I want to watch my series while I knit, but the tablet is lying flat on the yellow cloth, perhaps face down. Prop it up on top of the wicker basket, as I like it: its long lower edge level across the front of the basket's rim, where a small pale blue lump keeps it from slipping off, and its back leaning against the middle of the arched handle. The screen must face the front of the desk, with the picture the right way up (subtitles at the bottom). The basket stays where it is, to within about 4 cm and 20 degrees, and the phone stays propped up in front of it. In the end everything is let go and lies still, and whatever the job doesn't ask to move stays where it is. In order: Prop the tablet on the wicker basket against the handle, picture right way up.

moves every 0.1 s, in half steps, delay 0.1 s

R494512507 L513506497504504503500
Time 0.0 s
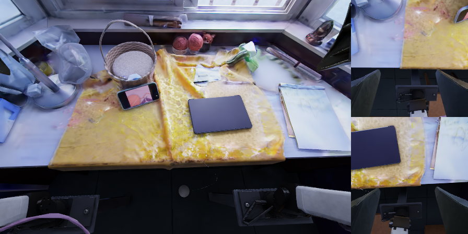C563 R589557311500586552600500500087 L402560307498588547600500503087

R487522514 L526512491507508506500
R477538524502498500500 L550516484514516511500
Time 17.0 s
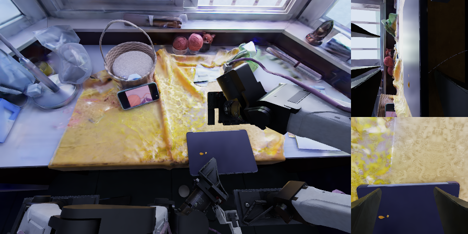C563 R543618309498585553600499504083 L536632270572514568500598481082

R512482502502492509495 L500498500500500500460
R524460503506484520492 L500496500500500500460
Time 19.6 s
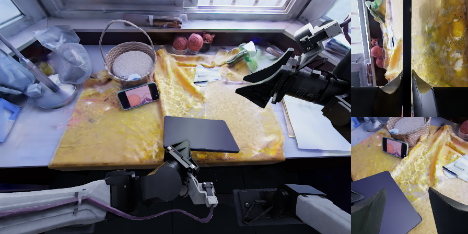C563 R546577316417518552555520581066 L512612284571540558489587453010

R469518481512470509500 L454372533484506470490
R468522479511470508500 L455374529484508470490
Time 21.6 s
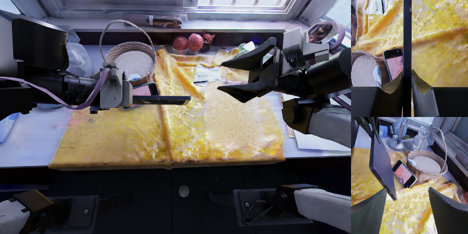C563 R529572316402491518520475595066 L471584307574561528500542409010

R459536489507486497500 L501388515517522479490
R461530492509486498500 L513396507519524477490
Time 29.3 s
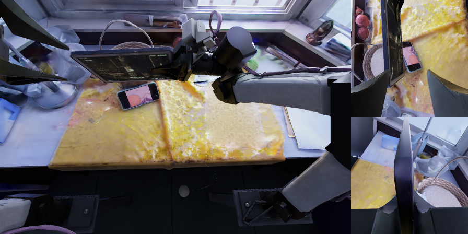C563 R484575326401488494498473596010 L449553306582554521496542409059

R474524564453486498491 L504482509505502495500
R477522563459488500491 L503486507505502495500
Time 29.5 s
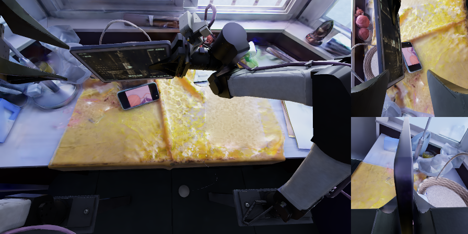C563 R482576330401487492495481598010 L449553306582553521496542409059

R480528567453490498491 L501490504
R478528567451488498491 L502496502
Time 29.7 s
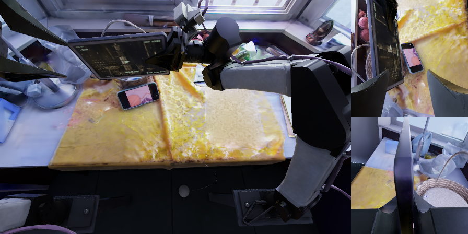C563 R480576335402485490492488599010 L449551306583552521496543410059

R478526565455490499491
R482526557457492499491
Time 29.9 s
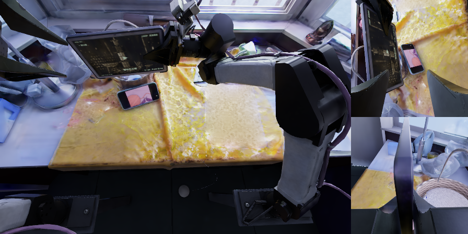C563 R478576340402484488488496599010 L450551306583551521496543410059

R485526550460494498491
R488524547464496498491
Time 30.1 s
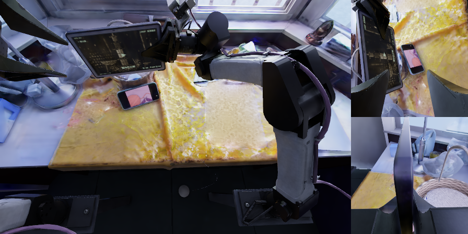C563 R476577344402483486486504599010 L450551306583551521496544410059

R491524543467498499491
R493526542470498498491
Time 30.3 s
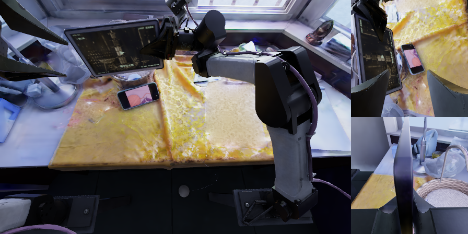C563 R475576346403483485483508598010 L450551306583551521496544410059

R494528538472500498491
R496528538474502499491
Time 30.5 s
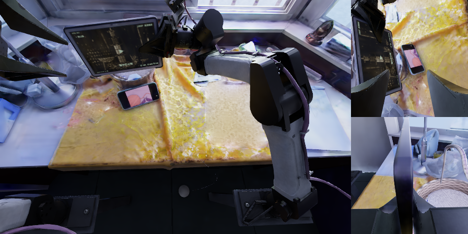C563 R474576348403482484482512598010 L450551306583551521496544410059

R494526538474502499491
R494526540474502499491
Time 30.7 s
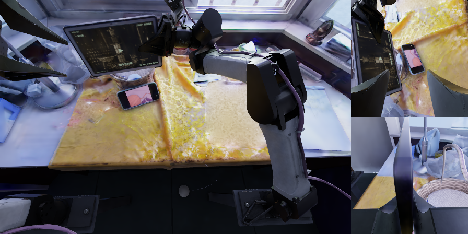C563 R473577349403482483480514597010 L450551307583551521496544410059

R496528538474504499491
R499528533478506499491
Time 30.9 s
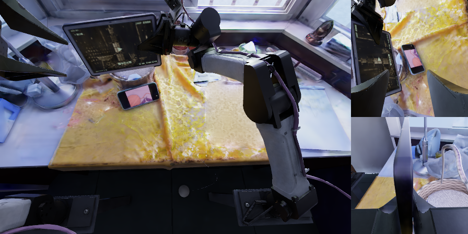C563 R473576350403481483479516596010 L450551307583551521496544410059

R502528529480506500491
R501524527482506500491
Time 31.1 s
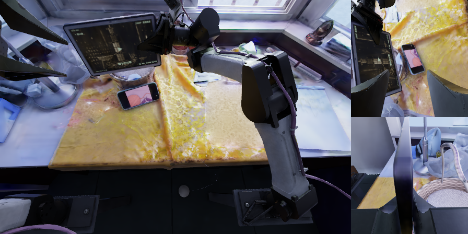C563 R472577350403481483479519596010 L450551307583551521496544410059

R501524527484506499491
R502524527486508499491
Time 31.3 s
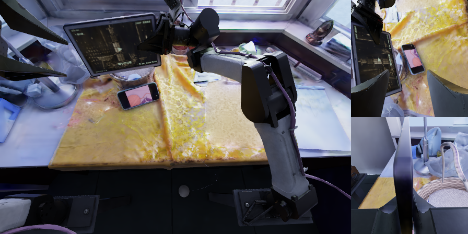C563 R472577351403481482479520596010 L450551307583551521496544410059

R502524527486508499491
R501522523487508501491
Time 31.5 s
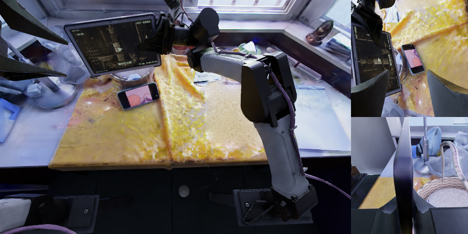C563 R472578351403482483479521596010 L450551307583551521496544410059

R500514518489506502491
R500504510494504501491
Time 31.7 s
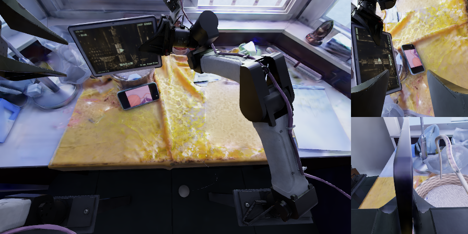C563 R473580353403482485481525595010 L450551307583551521496544410059

R500492502
R498488498
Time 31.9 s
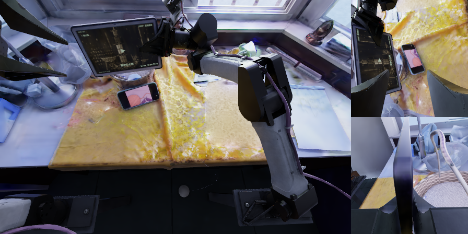C563 R473582354403481487482527595010 L450551307583551521496544410059

R498488498
R499490496
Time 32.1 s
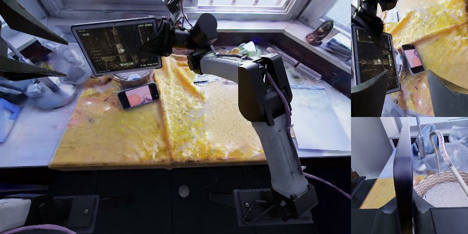C563 R473581354403481488483527595010 L450551307583551521496544410059

R499490496
R499492496
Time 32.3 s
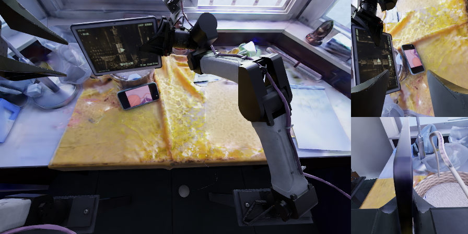C563 R473581354403481488483527595010 L450551307583551521496544410059

R501492496
R501492496
R501492496
R502498500
R503504505498498500491
R505514513494498501491
R508532522488498499491
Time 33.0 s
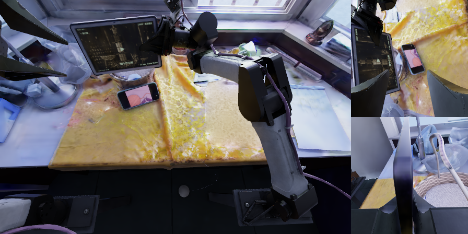C563 R473580354403480487482526595010 L450551307583551521496544410059

R509556526482500496491
R509580526475500493491
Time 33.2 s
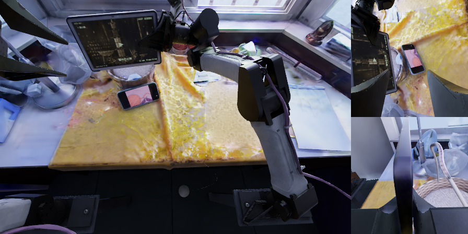C563 R473577355403479487481525595010 L450551307583551521496544410059

R506582522477500493491
R503570515481498494491
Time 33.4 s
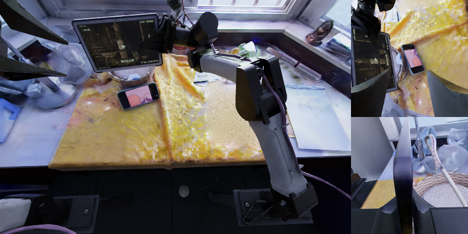C563 R473582357403480488482530594010 L450551307583551521496544410059

R502558511482498496491
R502550509484500497491
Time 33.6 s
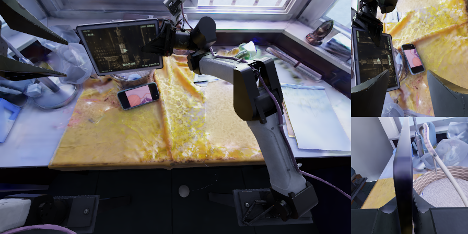C563 R473585358403480488482533593010 L450551307583551521496544410059

R502548509486500497491
R503550507484500497491
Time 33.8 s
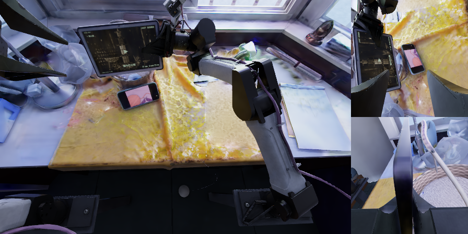C563 R473586358403480488482535592010 L450551307583551521496544410059

R503554507480500496491
R503554505478500495491
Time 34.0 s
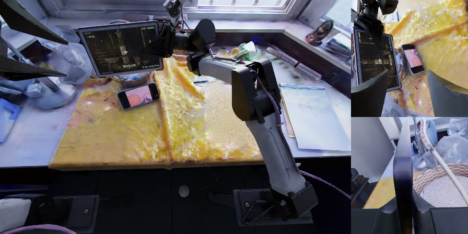C563 R473587358403480488482536591010 L450551307583551521496544410059

R504552503477502495491
R504550503477502495491
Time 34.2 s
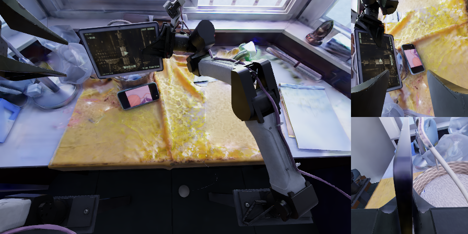C563 R473587358403480488481539590010 L450551307583551521496544410059

R504552503479502494491
R504548503481502494491
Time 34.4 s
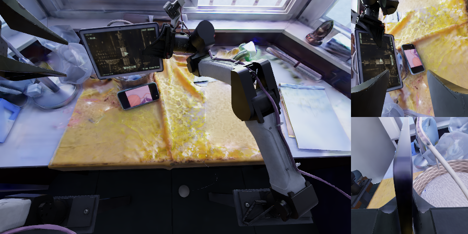C563 R473588358403480489482541589010 L450551307583551521496544410059

R504544503483502494491
R504542503484502497491
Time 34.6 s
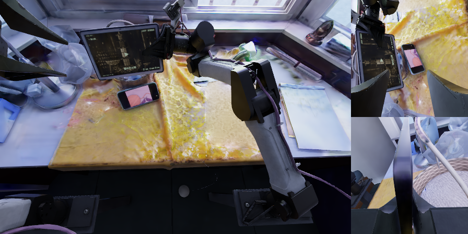C563 R473589358402481489482542589010 L450551307583551521496544410059

R504540503486502497491
R504534503488502498491
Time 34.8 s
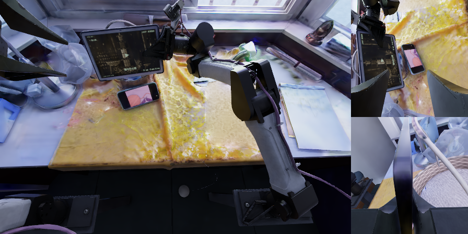C563 R473590358402481490482544588010 L450551307583551521496544410059

R504528503493502496491
R504522503
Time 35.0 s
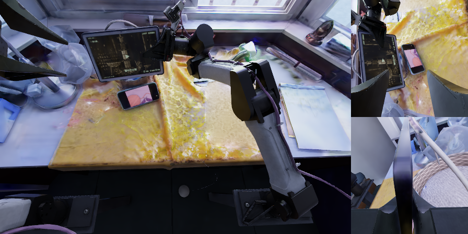C563 R473591358402481491483547587010 L450551307583551521496544410059

R502516502
R500514498
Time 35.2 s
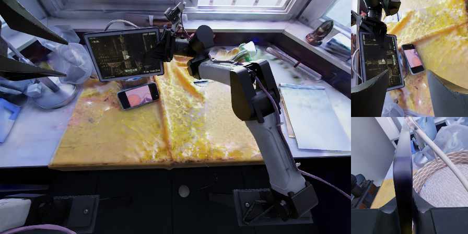C563 R474592359402481492484548586010 L450551307583551521496544410059

R499512496
R499512496500496498533
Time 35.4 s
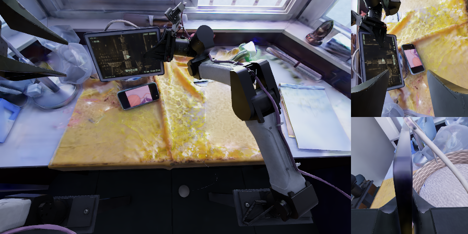C563 R474592359402481493484548586010 L450551307583551521496544410059

R499512496500496498533
R499514494498496498524
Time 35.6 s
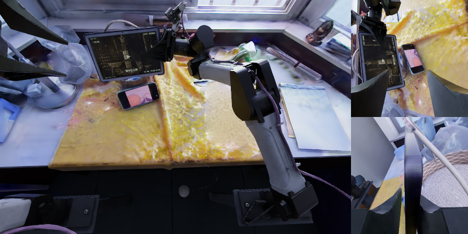C563 R474592359402481494485548586030 L450551307583551521496544410059

R499514494500494498500
R499514494498494498500
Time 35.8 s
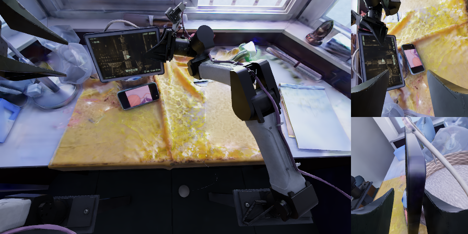C563 R474591359402480494485548587042 L450551307583551521496544410059

R499514494499494496500
R507516495499496496500
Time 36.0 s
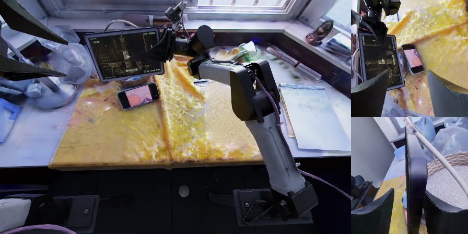C563 R474592359402480493484547587042 L450551307583551521496544410059

R515512497
R538512504499496496500
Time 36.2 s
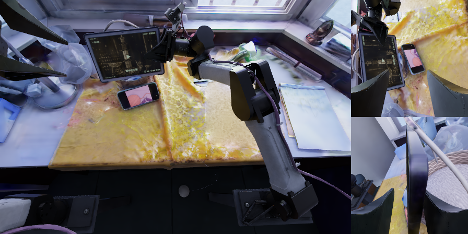C563 R474592359402481492484547587042 L450551307583551521496544410059

R560514508
R578518510495498493500
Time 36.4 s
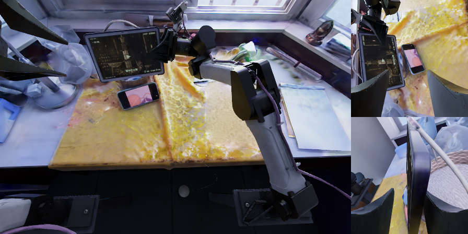C563 R477592359402481491483545588042 L450551307583551521496544410059

R584522509491496492500
R578504510492494490500
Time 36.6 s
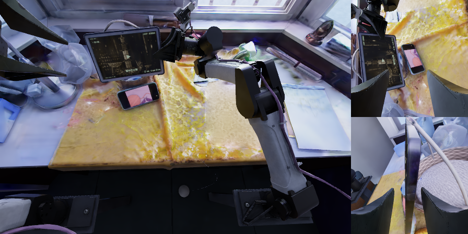C563 R483593361402482491484544588042 L450551307583551521496544410059

R565488510492494490500
R542486505493494492500
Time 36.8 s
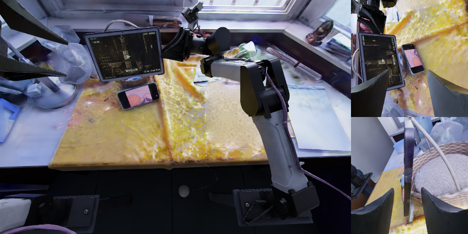C563 R490594363402483491485546587042 L450551307583551521496544410059

R534464511499494494500
R532444521501492494500
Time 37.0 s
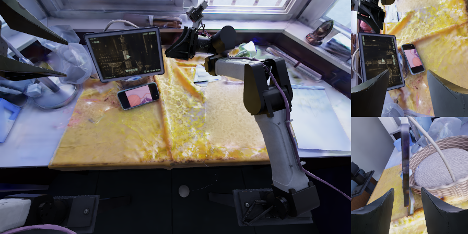C563 R494593364402485491485548587042 L450551307583551521496544410059

R532448525499494494500
R530470523495496495500
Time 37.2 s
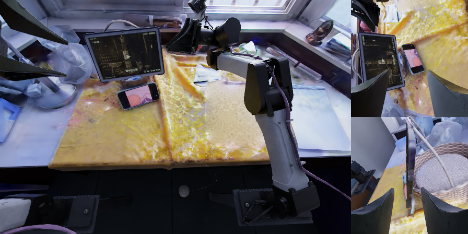C563 R496587366402486488483545588042 L450551307583551521496544410059

R516496512493498494500
R505508503491498496500
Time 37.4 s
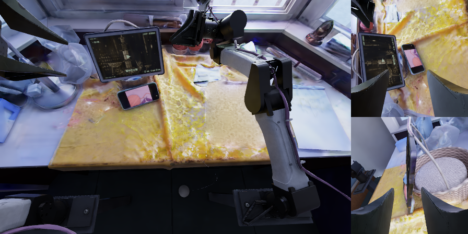C563 R498583368402487488483544588042 L450551307583551521496544410059

R500508498495498497500
R500506500
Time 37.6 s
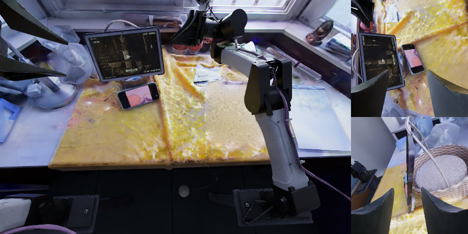C563 R499584368402488488483546587042 L450551307583551521496544410059

R500504500
hold
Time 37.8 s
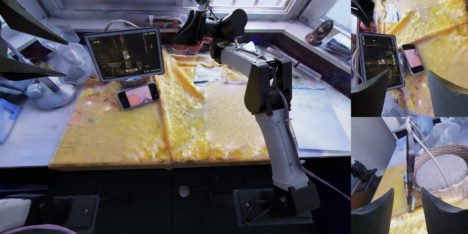C563 R499584368402488487483546587042 L450551307583551521496544410059

hold
hold
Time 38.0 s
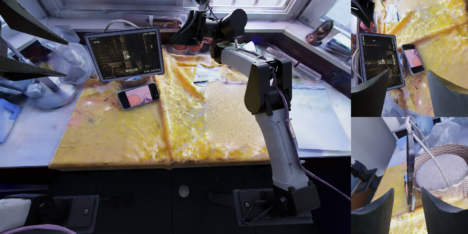C563 R499584368402488487483547587042 L450551307583551521496544410059

hold
hold
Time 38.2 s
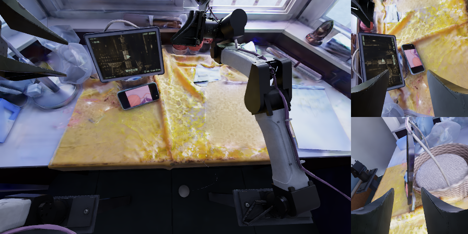C563 R499584368401488487483547587042 L450551307583551521496544410059

hold
hold
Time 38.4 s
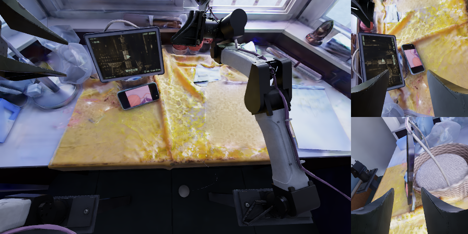C563 R499584368401488487483547587042 L450551307583551521496544410059

hold
hold
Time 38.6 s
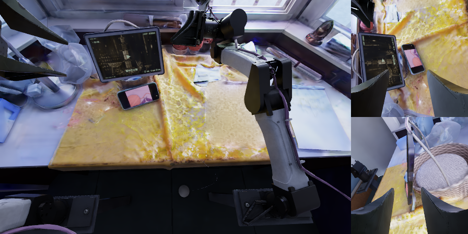C563 R499584368401488487483547586042 L450551307583551521496544410059

hold
hold
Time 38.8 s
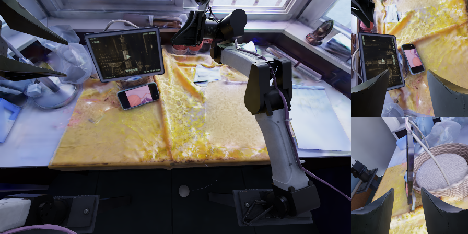C563 R499584368401488487483547586042 L450551307583551521496544410059

hold
hold
